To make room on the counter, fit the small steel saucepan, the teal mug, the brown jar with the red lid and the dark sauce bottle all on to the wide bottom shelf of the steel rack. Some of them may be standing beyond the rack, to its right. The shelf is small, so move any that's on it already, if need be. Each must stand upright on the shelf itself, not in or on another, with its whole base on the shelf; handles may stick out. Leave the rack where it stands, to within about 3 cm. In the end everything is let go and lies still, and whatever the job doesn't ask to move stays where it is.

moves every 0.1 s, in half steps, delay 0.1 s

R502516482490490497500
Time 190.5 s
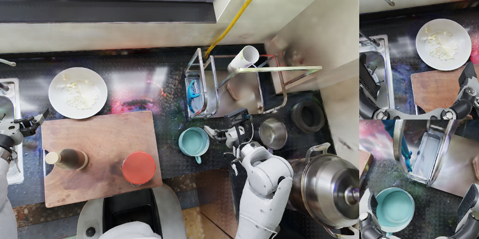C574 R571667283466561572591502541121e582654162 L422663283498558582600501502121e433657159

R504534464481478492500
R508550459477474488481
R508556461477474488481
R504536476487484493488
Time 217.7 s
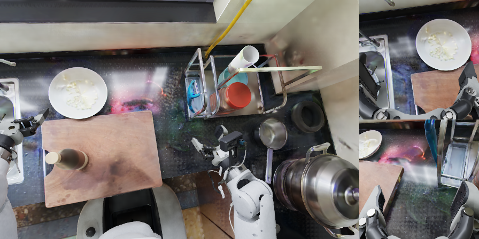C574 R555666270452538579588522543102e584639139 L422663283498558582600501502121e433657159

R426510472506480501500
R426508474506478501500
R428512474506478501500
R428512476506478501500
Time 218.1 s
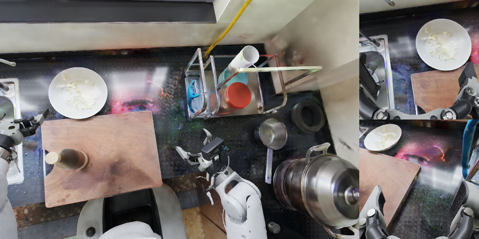C574 R539668264439534572579518558102e583639139 L422663283498558582600501502121e433657159

R428512476506476503500
R426510478506476503500
R428512478506476501500
R426510480508476503500
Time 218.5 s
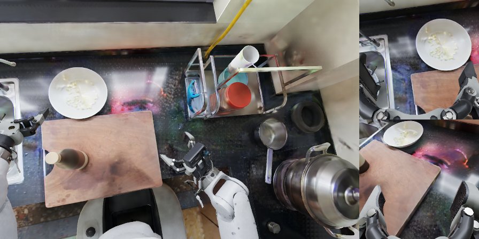C574 R525671259428531562568516571102e584640141 L422663283498558582600501502121e433657159

R428510480508476503500
R426512480506476503500
R426510480506476503500
R426510480506476503500e524520541
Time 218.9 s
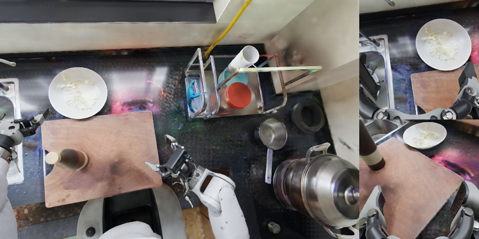C574 R512673255419528552557514581102e585644145 L422663283498558582600501502121e433657159

R428510480508478503500e525518545
R428512478508478503500
R426512480506478503500
R425510482506478503500
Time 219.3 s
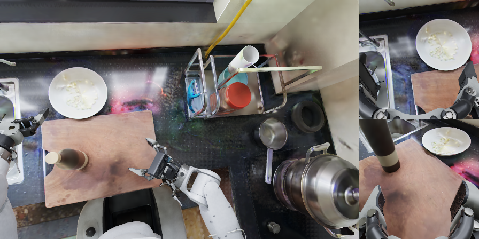C574 R498675251412524540544511589102e587648153 L422663283498558582600501502121e433657159

R425508484506478505500e503526553
R425508482504480504500e504524557
R427510482504480502500
R427508484506480503500
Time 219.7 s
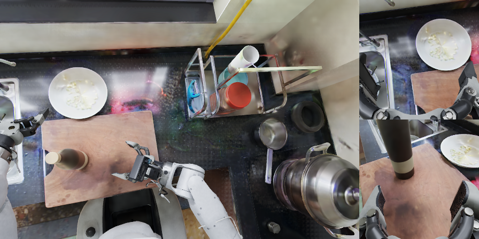C574 R483678247406522528530509595102e586653162 L422663283498558582600501502121e433657159

R454502493504488502500
R460502494502490502500e498512536
R457506491502490502500e500512540
R455506491504490502500
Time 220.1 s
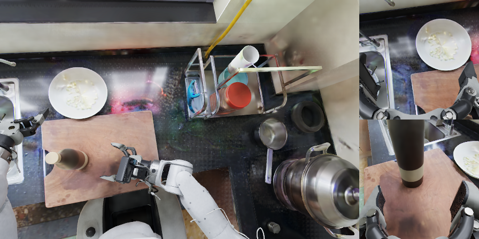C574 R474679245404520520522508597102e584656169 L422663283498558582600501502121e433657159

R470502495504494502500
R476500498502496502500
R476502498500496500500
R476502498500494500500e499504526
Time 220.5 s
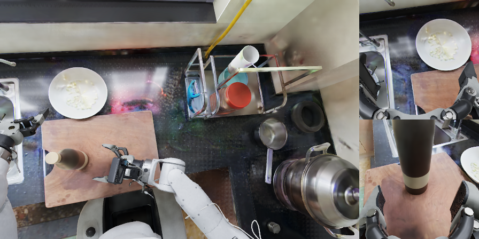C574 R468680244403519516518507598102e582658174 L422663283498558582600501502121e433657159

R480500498e505504527
R490500499
R490500499
R490502501
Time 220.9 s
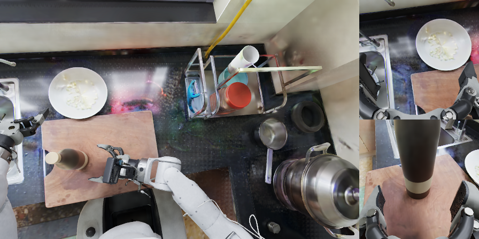C574 R465681243403519514515507599102e581658177 L422663283498558582600501502121e433657159

R486500501502498502500
R484500500
R488500499
R492498499e505500511
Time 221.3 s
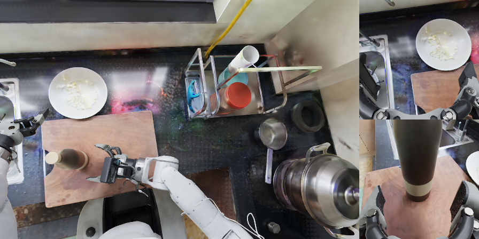C574 R463681244403518513515507599102e581659178 L422663283498558582600501502121e433657159

R496498500e507500511
hold
hold
hold
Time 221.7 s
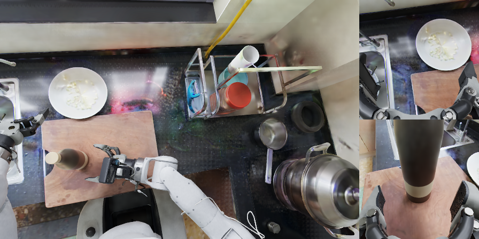C574 R462681243402518513514506599102e580659180 L422663283498558582600501502121e433657159

hold
R476502503
R455506505
R437508507
R435508509
R455504505
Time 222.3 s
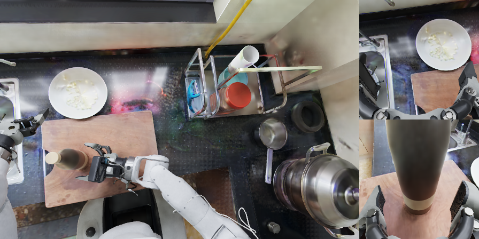C574 R452683245403518513515506599102e574661182 L422663283498558582600501502121e433657159

R465502504
R465506506
R472502503
R488500501500500500460
